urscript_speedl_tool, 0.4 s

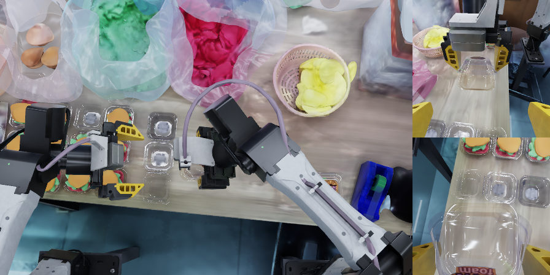R -11 767 144, -53 85 -1, -5 -2 100, 72. L -136 696 131, 93 38 4, 5 -1 -100, 90. Camera 953, 0 97 25, 100 0 0

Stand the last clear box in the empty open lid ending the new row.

speedl(in_tool([0.032, -0.001, -0.033, 0.01, 0.73, 0.00]), a=5) # right
rq_move(65) # right
speedl(in_tool([0.000, 0.000, 0.000, 0.00, 0.00, 0.00]), a=5) # left
rq_move(10) # left
